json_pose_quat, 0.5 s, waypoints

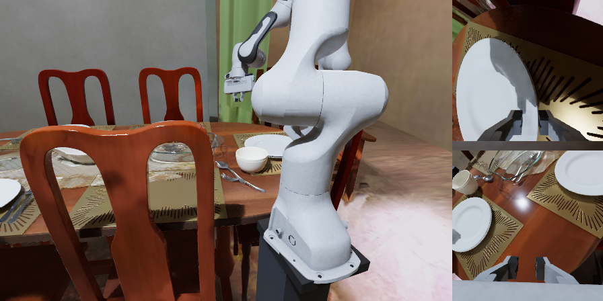R 436 -266 160, -9 33 -94, 90 -38 -22, 22. L 73 24 39, 39 -23 -89, -77 45 -45, 19. Camera -32 1017 465, 36 -84 -40, -92 -39 0
{"right": {"position": [0.436, -0.266, 0.160], "rotation": [0.165, -0.829, -0.531, -0.053], "gripper": 0.022}, "left": {"position": [0.073, 0.024, 0.039], "rotation": [0.113, -0.486, 0.843, -0.201], "gripper": 0.019}}

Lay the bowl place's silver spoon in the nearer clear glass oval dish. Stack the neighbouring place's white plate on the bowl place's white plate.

{"right": {"position": [0.436, -0.266, 0.161], "rotation": [0.165, -0.829, -0.532, -0.053], "gripper": 0.024}, "left": {"position": [0.080, 0.020, 0.028], "rotation": [0.098, -0.491, 0.850, -0.164], "gripper": 0.036}}
